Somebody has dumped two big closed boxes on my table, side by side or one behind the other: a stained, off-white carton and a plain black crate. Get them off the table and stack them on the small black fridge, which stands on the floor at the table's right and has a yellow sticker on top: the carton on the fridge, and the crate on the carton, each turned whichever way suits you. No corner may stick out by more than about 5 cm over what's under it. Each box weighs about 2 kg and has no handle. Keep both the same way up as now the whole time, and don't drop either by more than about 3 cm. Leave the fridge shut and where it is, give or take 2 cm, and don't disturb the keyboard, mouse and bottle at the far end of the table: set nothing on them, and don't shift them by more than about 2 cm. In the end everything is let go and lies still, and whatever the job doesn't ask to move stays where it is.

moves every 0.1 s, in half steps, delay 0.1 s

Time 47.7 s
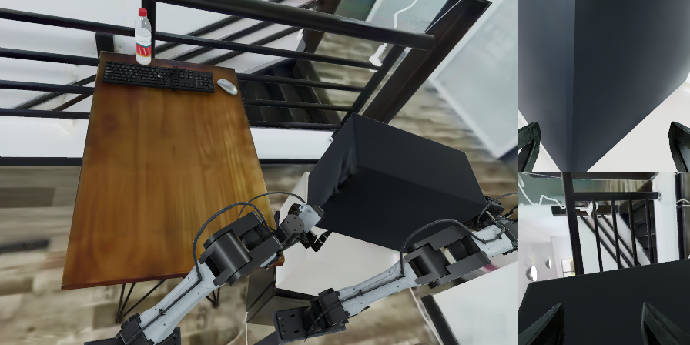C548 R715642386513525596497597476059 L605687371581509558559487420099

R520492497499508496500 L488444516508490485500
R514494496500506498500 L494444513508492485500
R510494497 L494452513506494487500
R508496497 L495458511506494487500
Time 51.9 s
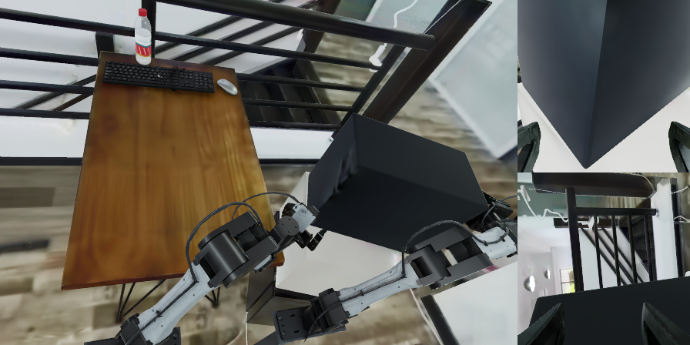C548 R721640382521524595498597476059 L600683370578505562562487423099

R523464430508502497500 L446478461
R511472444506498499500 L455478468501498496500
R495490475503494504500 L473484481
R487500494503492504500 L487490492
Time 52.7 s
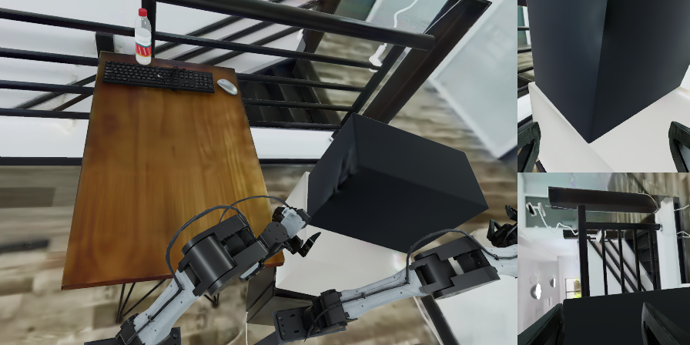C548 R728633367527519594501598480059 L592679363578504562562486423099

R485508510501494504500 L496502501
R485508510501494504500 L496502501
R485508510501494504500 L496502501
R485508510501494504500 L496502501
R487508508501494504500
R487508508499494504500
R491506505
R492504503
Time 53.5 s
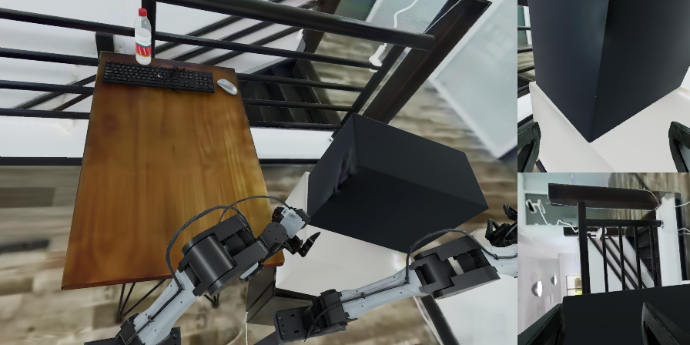C548 R727634368525519595500598480059 L591679363578504562562486423099

R494502503
R496500503
R496500503
R496500503
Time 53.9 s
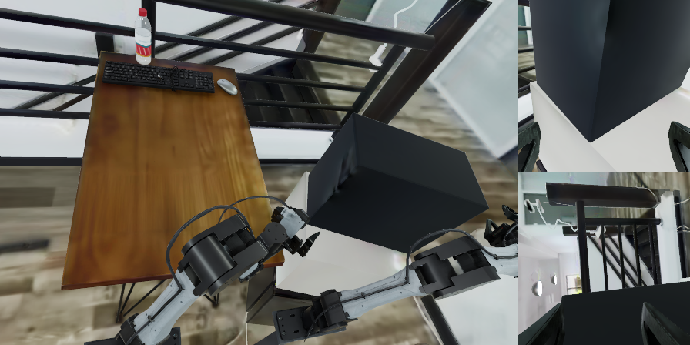C548 R727634368525520595498598480059 L591679363578504563562486423099

R497500504
R497498504
R498500502
R498500502
R496498503
R498498502
hold
R498498502
R498498502
R498498502
hold
R498498502
R498496502
R498496502
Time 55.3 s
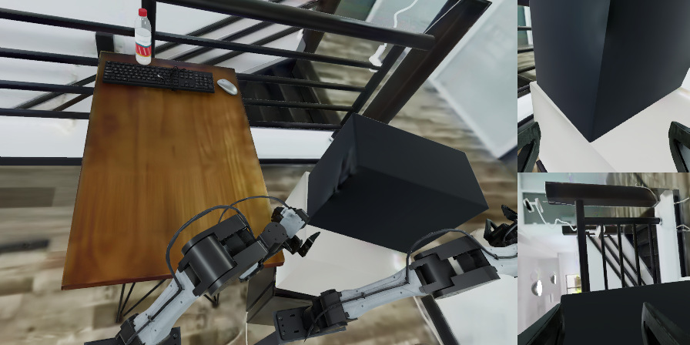C548 R727635368524520595499598479059 L591679363578503563562486423099

R498496502
R500496502
R501496504
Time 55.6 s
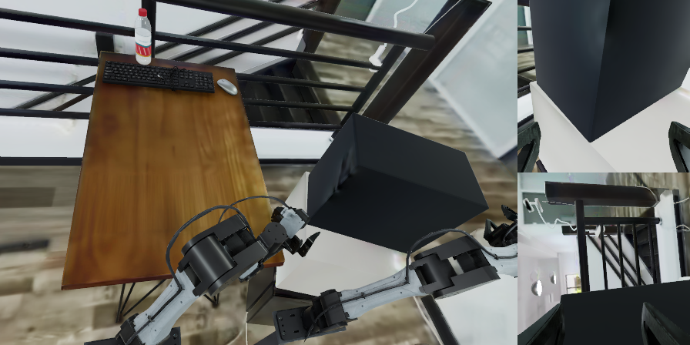C548 R726635368524520595498598479059 L591679363578503563562486423099

done
